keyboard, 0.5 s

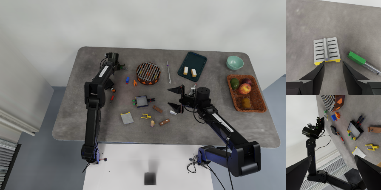R 164 786 432, -81 36 46, 10 86 -49, 87. L -208 929 760, -18 75 64, 98 6 21, 31. Camera 979, 2 87 49, 100 -2 0

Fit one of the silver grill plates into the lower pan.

L> a15 f6 w12 i2 q4 l1 x1
